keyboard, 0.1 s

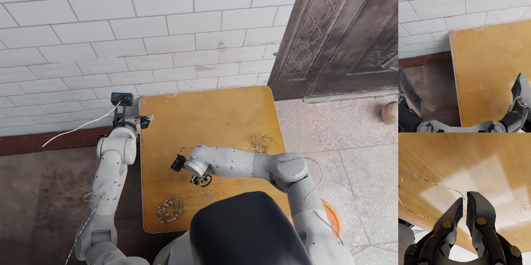R -14 1249 327, -1 100 -2, 53 2 85, 3. L -247 942 492, 3 58 81, 100 0 -3, 126. Camera 1300, -2 91 40, 100 2 0

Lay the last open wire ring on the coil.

R> a11 s8 x3
